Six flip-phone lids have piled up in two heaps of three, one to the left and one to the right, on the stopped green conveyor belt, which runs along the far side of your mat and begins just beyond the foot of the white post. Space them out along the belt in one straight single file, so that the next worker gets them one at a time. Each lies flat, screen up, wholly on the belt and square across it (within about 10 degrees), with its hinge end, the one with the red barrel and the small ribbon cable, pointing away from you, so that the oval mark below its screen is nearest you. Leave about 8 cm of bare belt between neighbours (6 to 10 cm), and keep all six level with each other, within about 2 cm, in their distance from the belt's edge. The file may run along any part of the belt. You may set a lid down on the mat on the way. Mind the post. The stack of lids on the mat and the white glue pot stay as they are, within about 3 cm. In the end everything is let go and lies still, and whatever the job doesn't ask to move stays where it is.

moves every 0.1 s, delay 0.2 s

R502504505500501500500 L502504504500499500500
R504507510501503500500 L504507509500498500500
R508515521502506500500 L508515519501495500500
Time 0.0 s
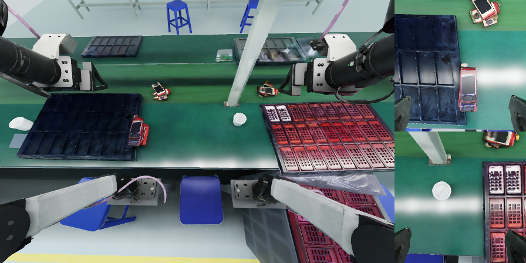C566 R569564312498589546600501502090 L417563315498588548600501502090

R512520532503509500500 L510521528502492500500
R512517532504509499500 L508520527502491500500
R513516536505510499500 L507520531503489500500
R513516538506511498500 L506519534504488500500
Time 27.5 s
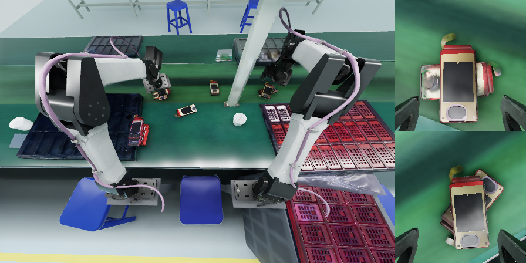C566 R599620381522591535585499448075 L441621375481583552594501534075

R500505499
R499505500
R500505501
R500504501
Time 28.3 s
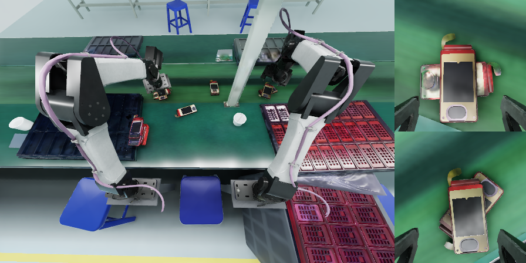C566 R600621381522591534585499447075 L441621375481583552594501534075

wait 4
R501504500500499501500 L499503502
R503509499500497501500 L498507504
R506519498500494501500 L496516509500499500500
R509526497500493500500 L494524511
R509529496500492500500 L493530512
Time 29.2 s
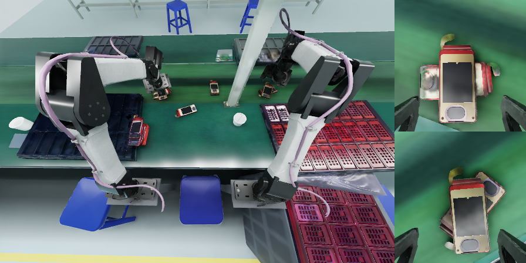C566 R600622381521591535586500449075 L442621375481583553594500534075

R506518500501494499500 L494525510
R503514504502495499500 L496520509
R501513504502496499500 L498515510
R501516502501497500500 L498515509
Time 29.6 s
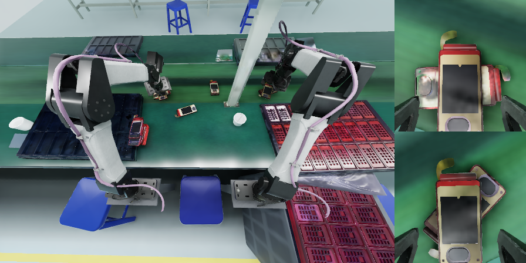C566 R603629380519592534589499454075 L440628376480583552594500535075

R501518499 L497518507
R502517499500498500500 L496519506
R502514498 L497516505
R502513499 L497517504
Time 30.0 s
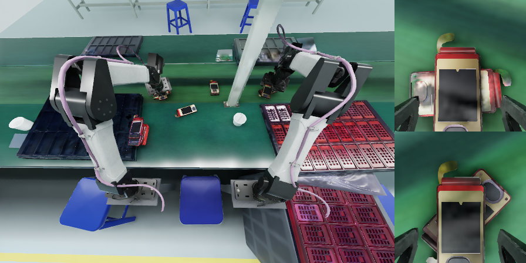C566 R603631381518592536590499456075 L440629378481583553594500535075

R501513499 L498518503
R501513499 L498518502
R501512498 L497517501
R501509498 L497516500
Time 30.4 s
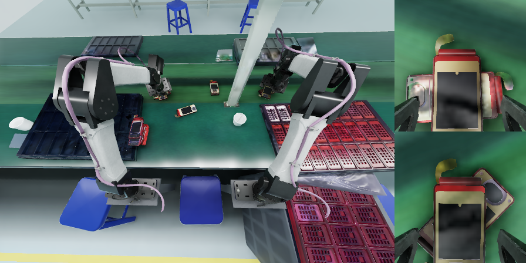C566 R603633381518591536590499457075 L440631379481582554594499535075

R501507498 L497515500
R501507497 L497515499
R501507497 L497516499497499501500
R500505497 L497516499497499501500
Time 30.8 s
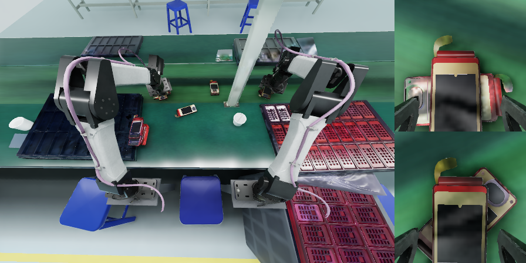C566 R603635381518591536590499457075 L440631379481582554594499535075

R500502500 L497513499
R500499501 L498505500
L498497502
L500496502
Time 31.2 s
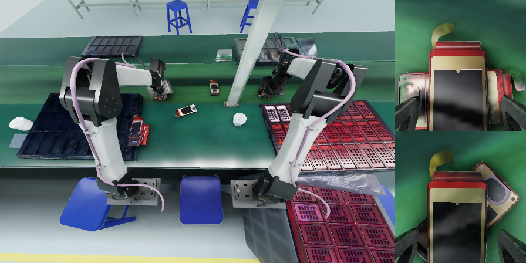C566 R604636380518592536590499457075 L440636378480584551594500535075

L500496502
L500496502
L500496502
L500496502
L500496502
L500497501
L500498501
hold
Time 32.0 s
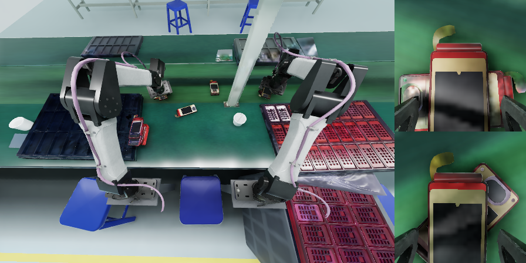C566 R604636380518592536590499457075 L439636379480583552594500535075

hold
hold
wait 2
R500499500500500500463 L500500499500501500463
R500499500500500500463 L500500499500501500463
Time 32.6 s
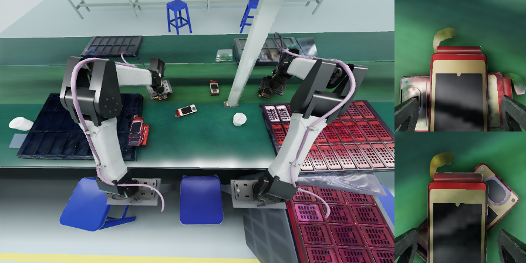C566 R604636380518592536590499457075 L439635379480583552594501535075

R500499500500500500480 L500500499500500500480
R500500500500500500486 L500500499500500500484
R500499500500500500486 L500500499500500500484
R500500500500500500486 L500500499500500500484
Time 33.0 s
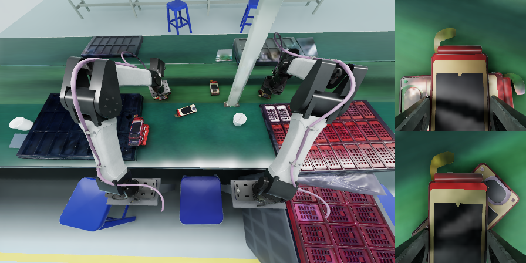C566 R604636380518592536590499457053 L439635379480583552594501535054

R500494500 L500495499
R500489500 L500489499
R498475501501498501490 L504474500500502500490
R496461501501497502490 L507459501500503500490
R482459505503494504490 L522459505501506500490
R471461510505491505490 L536464509502508499490
R461465512506489506490 L547477509501511499490
R467470512506490504490 L539489503499509500490
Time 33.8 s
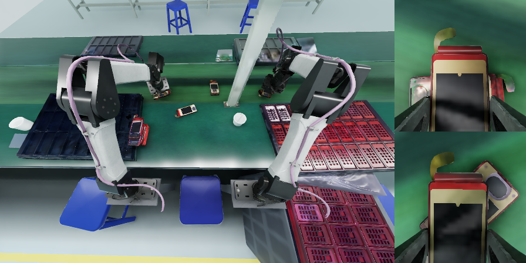C566 R602633379514593534591501460053 L440628380480583552594501534054

R463474513506490505490 L538499502498509500490
R462476513506489505490 L537509502497508500490
R460477513506489506490 L541513505497509500490
R456477514506488507490 L546514505497510500490
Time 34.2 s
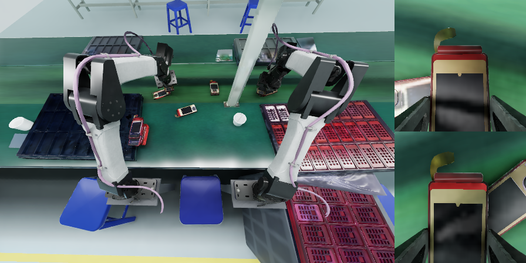C566 R591631381505593536595507468053 L453621383486581556597500525054

R453478514506488507490 L550513505497511500490
R460478513506489506490 L543511504497510500490
R460478515507489507490 L542511504497509500490
R460480515507489507490 L542513504496509501490
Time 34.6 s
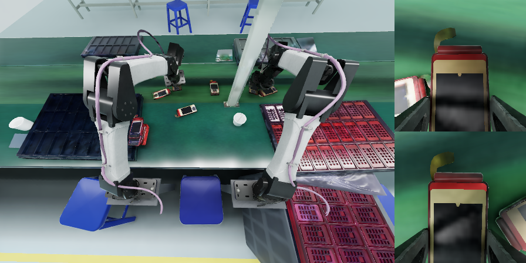C566 R579631383495593537597514479053 L466623386490582557599500517054

R469481514506492506490 L533513502496508501490
R468486513505491506490 L534517500496508501490
R467492513504491506490 L533520498496508501490
R474496510503493505490 L526518500497507500490
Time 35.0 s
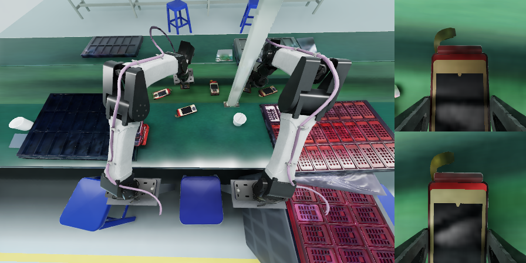C566 R569628385486591539597520488053 L478623389494581558600500510054

R475506508502493504490 L525521499497507500490
R478513506501494504490 L522522498497506500490
R482514507501495503490 L520521501497505500490
R486515507501496503490 L518522499497504500490
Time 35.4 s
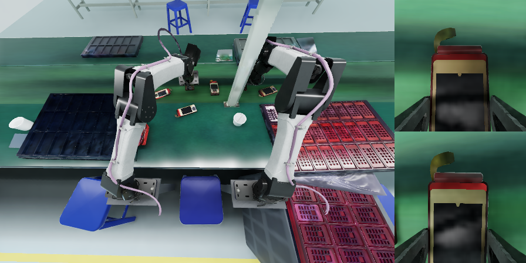C566 R562627387480589540597524495053 L484626390497582557600500505054

R488514507502497502490 L515522498497504500490
R490512507502497502490 L512522497498504500490
R491510506502497502490 L511519498498503500490
R492512505502498502490 L510518498499503500490
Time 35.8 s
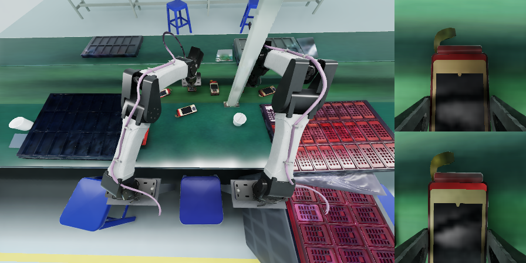C566 R559631388477589539597526497054 L487630390498583556600501503054

R493513504 L510520498499503500490
R493514503 L509520499
R493512503 L508520498
R493511503 L507522497498502500490
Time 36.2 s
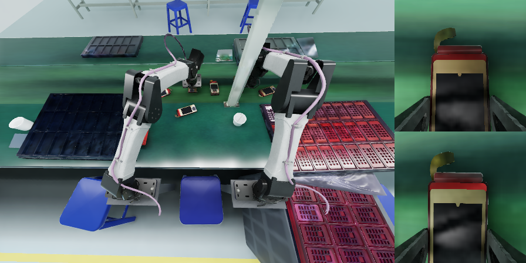C566 R559633388477589540596527497054 L488631391498582557600500502054

R493510503 L507522495498502500490
R493508503 L506521495497502500490
R493507503 L506519495497502500490
R493507503 L507517496498502500490
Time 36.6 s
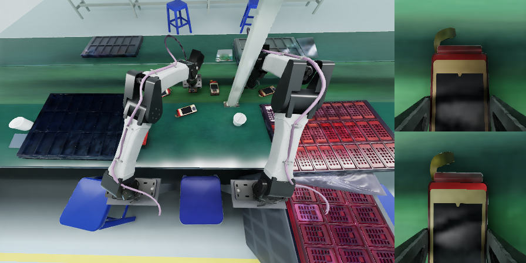C566 R559634388477588540596526498054 L488633391498582557600500502054

R493507503 L507516496498502500490
R494506502 L507516496498502500490
R496502502 L506515496498502500490
R499498502 L504510496
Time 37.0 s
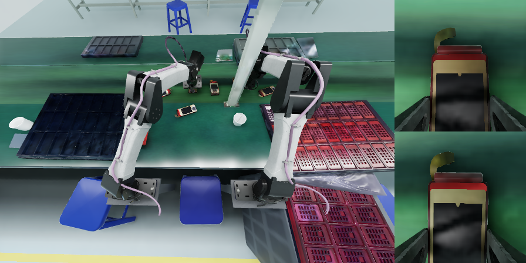C566 R557636388476588540596527498054 L489634391499582557600500502054

R501497502 L502505498
R501498501
R501498501 L500498501
R501498500
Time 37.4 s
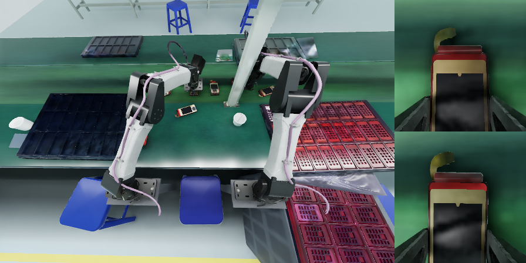C566 R557636389475588540596528499054 L490637390499583555600500500054

R501498500
R501498500
R501498500
R501498500
R501498500
R501498500
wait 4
R500499500500500500518 L499499500500500500518
R500499500500500500518 L499499500500500500518
R500499500500500500514 L499499500500500500514
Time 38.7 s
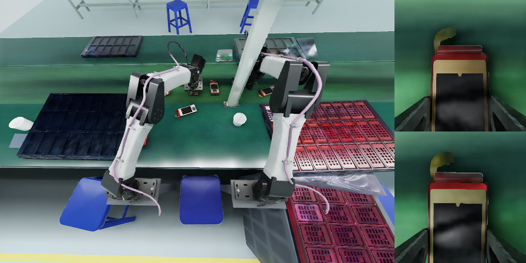C566 R557636389475588540596528499057 L490637390500583556600500500056

hold
hold
hold
R500493500 L499494500
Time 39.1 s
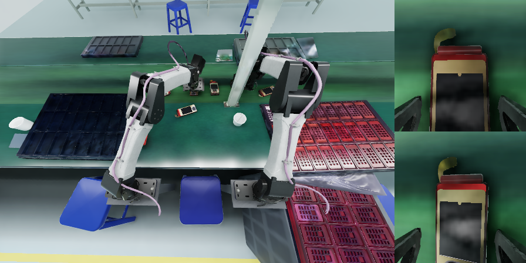C566 R557636389475588540596528499070 L490637390500583556600500500070

R500487500 L499489500
R501469500500502499500 L500473500500501500500
R503452501501505498500 L500458500500503500500
R518452499503511497500 L492451501501509499500
R532457495504518495500 L482450499502515498500
R532468494504517495500 L480457498502515498500
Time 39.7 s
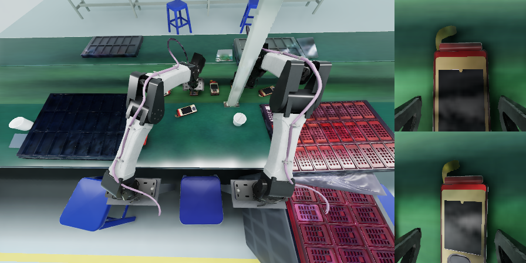C566 R557631389476588540596528497070 L490635389500585553600502498070

R541483493503520494505 L473465501504517498500
R548493495504522493505 L474473503505519497500
R543497495503519494500 L481481499504518498500
R543493497505522492500 L479481500504521497500
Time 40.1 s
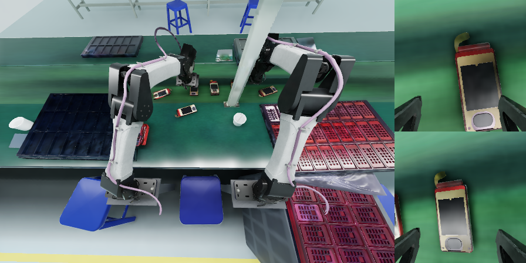C566 R566624386487588545595524481074 L481627386508586551598502482070

R544488500507524491500 L476478501506524496500
R543486500507527490500 L470476499506527496500
R544485501507528489500 L465475499507528496500
R544487500506530489500 L466475499507530496500
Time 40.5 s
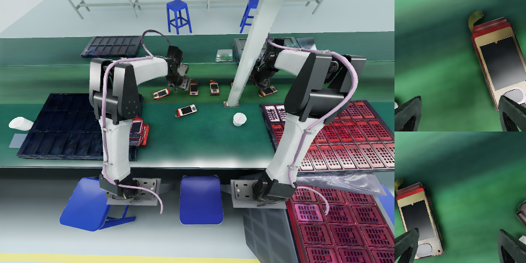C566 R576626384499589546592519465074 L472629384517587547594500466070

R542489497505530488500 L470477496506531496500
R540490496504531488500 L472480493505532497505
R539492495504531488500 L472482489504532497505
R536493495503531488500 L472481489504532497500
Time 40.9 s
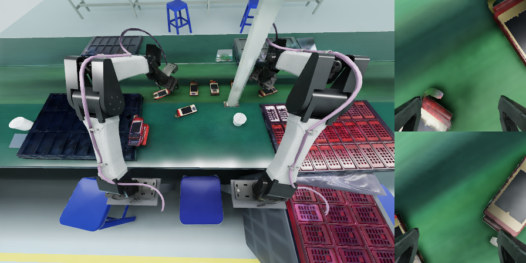C566 R587625384521586546580511441074 L456628383531585542582498442072

R534495496502530488500 L473481491504530496500
R526499496500523491500 L485487492502523496500
R523508492497522492500 L489498489499521496500
R520514488495520493500 L491506485496519497500
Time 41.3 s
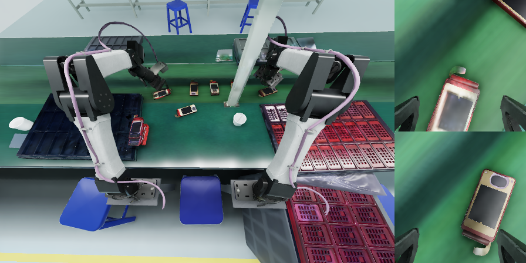C566 R595621385538582543565509425074 L445622382540583538567502426075

R517513490495518493500 L493507487496517496500
R515511489495516493500 L492503488497515496500
R513509490495514494500 L491501489498512496500
R511508491496512494500 L492500490498510496500
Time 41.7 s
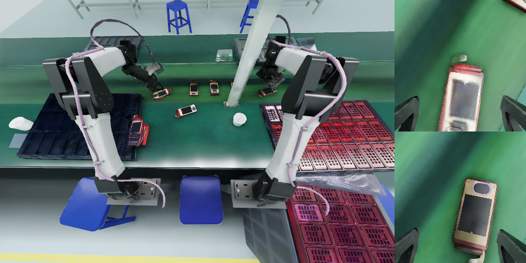C566 R600622384549580534551505414074 L440623380546584529552501415075

R509508492496510494500 L496500491498508496500
R508509491495509494500 L498500493497508495500
R508509492495509494500 L497500494497507495500
R507509493496508495500 L498501494497506495500
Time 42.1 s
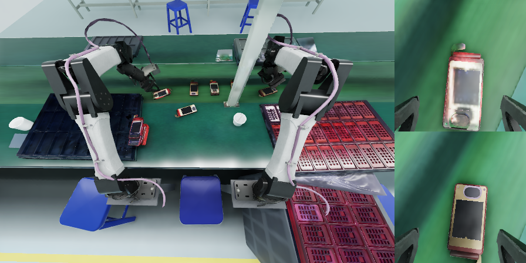C566 R602622383553580530544504410074 L437622379548584526546502411075

R506509493496507495500 L497501492497505495500
R505509493495507495500 L498501492497505495500
R505508494496505495500 L500500494497504495500
R504508494496504496500 L501500495497503495500
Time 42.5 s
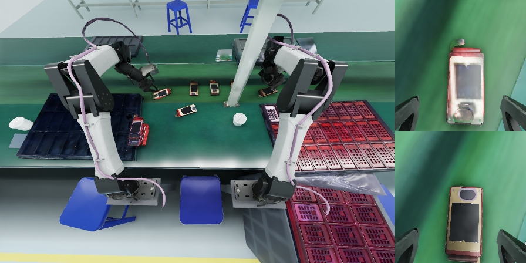C566 R603622383555579526539503408074 L435623379549584524541502409075

R503509492495503496500 L503501495497502495500
R503508493495503496500 L504501495497501495500
R503508494496503496500 L503500496497500495500
R502507495497502497500 L503500496497500495500
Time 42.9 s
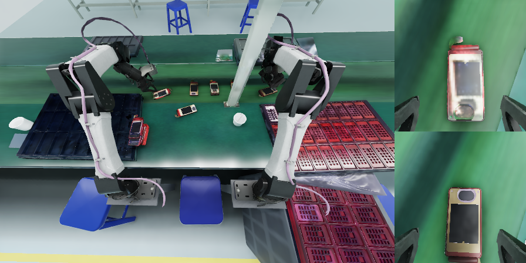C566 R604623382557579524537502407074 L434623379550584522538502408075

R501505497498501498500 L503500497498500496500
R501502498 L502500497
R501502498
R500502499
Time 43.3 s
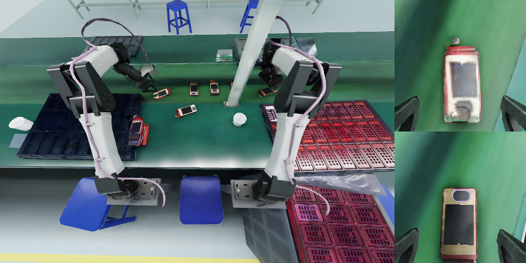C566 R604624382559578522536499407074 L435623378553582521538499408075

R500503499
R500503499
R500503499
R500503499
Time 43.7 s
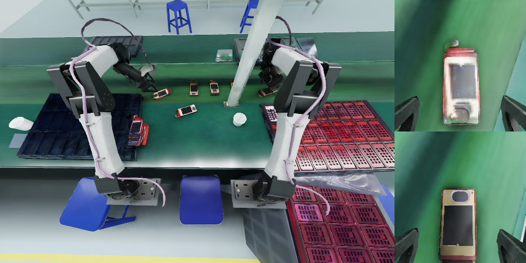C566 R604624381560577521535498407074 L435622378553582521538498408075

R500502500
hold
L499498501
L499498501
L499498502
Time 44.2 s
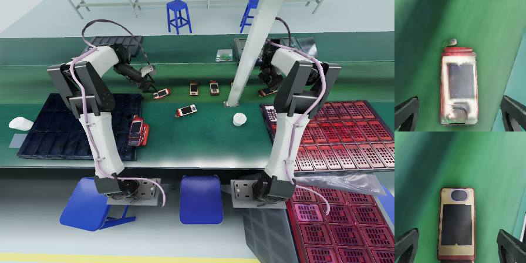C566 R604625381560578521536498407074 L435623377554582520538497408075

L499498501
L499498501
L499498501
L499498501
L499498501
hold
R502503502 L501503502
R503507503 L503507502
R507516505 L507517503
R508520507 L510523503
R510521508 L511525504
R509512506 L509519505
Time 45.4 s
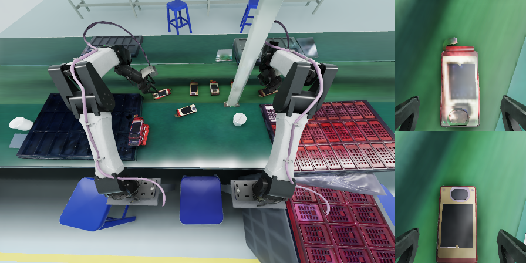C566 R604628382559578520536497407074 L435625378553582520538498408075

R508507506 L509521503
R506503507503499499500 L509524501
R505504507503498499500 L509527499497500500500
R505508505 L508527499496500500500
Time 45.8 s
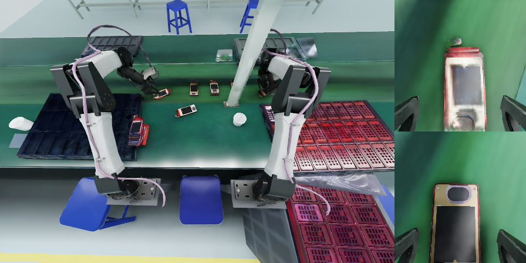C566 R606634382559578520535497407074 L436628379553582523538501408075

R505511502 L508526499496500500500
R504511500 L508522499496500500500
R504512499 L507521498497500500500
R503512498 L507521498497500500500
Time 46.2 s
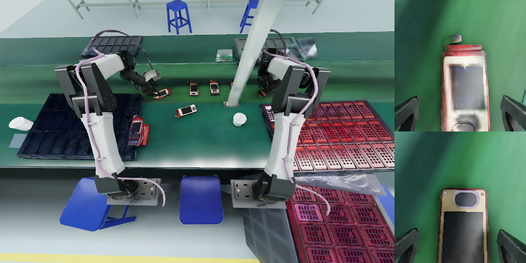C566 R607635384560577522536499407074 L436631379553582522538500408075

R503511498 L507521497496500500500
R502509498 L507518497496500500500
R503506499 L507517497496500500500
R503505499 L507516497497499500500
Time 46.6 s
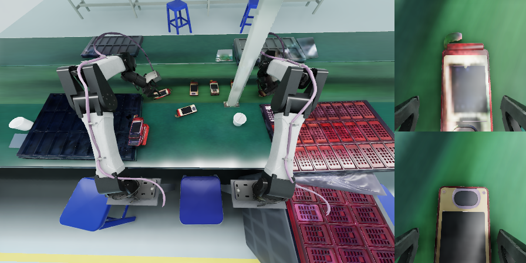C566 R607637384560577522536499407074 L436633380553582523538501408075

R502504499 L507515497497499500500
R503503499 L507515497496500500500
R502503498 L506510499
R501503498 L503507500
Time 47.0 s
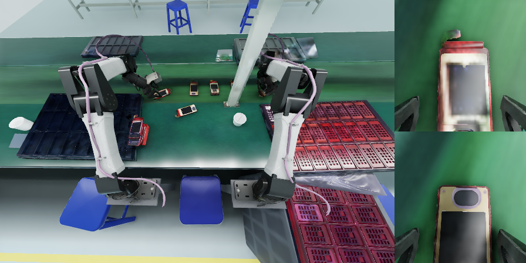C566 R607638384560577522537499407074 L437635379553582522539500408075

R500502498
L498496502
L498496502
L498497501
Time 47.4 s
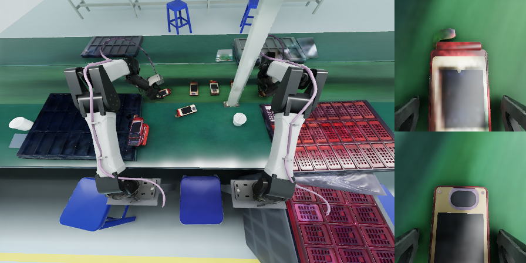C566 R608639384559577522537498407074 L439638379554582520538498408075

hold
hold
hold
hold
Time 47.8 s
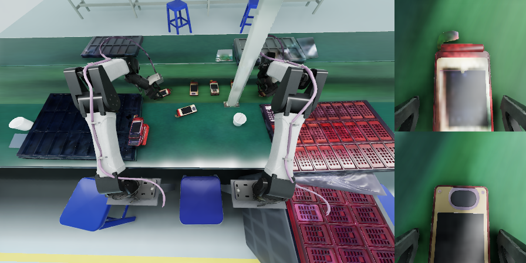C566 R608639384559577522537498407074 L438637379553582520538498408075

hold
hold
R500499500500500500464 L500500500501500500463
R500498500500500500464 L500500500501500500463
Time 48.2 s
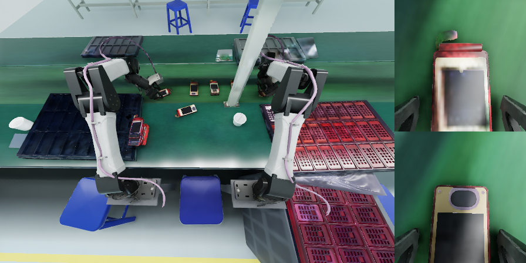C566 R608639384559577522537498407074 L439637379553582520538498408075

R500499500500500500481 L500500500500500500480
R500498500500500500485 L501501499500500500485
R500498500500500500485 L501501499500500500485
R500498500500500500485 L500500499500500500485
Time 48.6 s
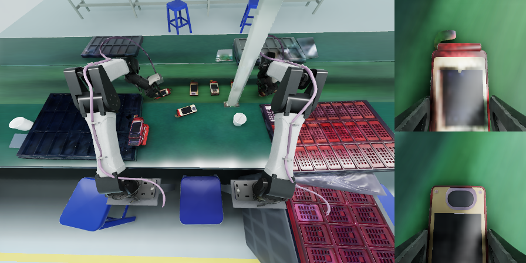C566 R608639384559577522537498407054 L439637379553582520538498408054

R500493500 L500497499
R500487500 L500493499
R498473499500496500490 L500490499500498500490
R497459497500491500490 L499486501500496500490
R489454486500484500490 L498483502501493500490
R484451480503479500490 L497479502501491500490
R487456488506482499490 L497479502501492501490
R485462494509482499490 L496478506502490501490
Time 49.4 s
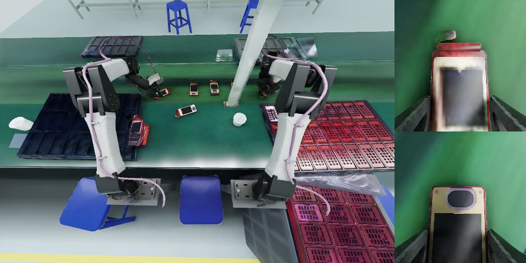C566 R605636377556580522545493411054 L438637379553582521541497409054

R483470494510480499490 L495478509503488501490
R482479489507482499490 L495478510504489501490
R480475489508481499490 L494477512505488501490
R478470492511479499490 L493477513505487501490
